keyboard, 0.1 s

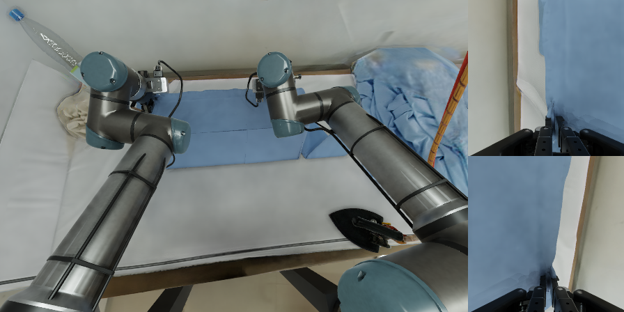R 226 622 442, 39 82 41, -7 -42 91, 9. L -253 620 401, -4 91 41, 7 41 -91, 9. Camera 782, 5 96 29, 100 -5 0

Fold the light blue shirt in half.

R> f5 w3 x9 L> f5 w4 x9
